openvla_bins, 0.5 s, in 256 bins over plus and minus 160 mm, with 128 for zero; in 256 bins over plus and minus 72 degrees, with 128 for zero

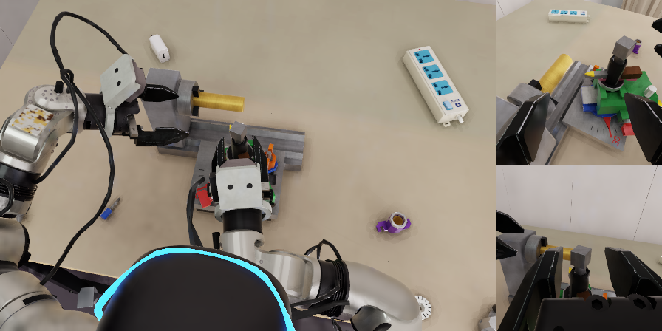R -13 -29 563, -5 -89 45, 100 -7 -2, 39. L -107 -75 605, 87 -3 50, 29 84 -46, 70. Camera 710, 0 -46 -89

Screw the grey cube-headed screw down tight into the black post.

139 112 124 126 101 75 124 128 128 128 128 128 128 218
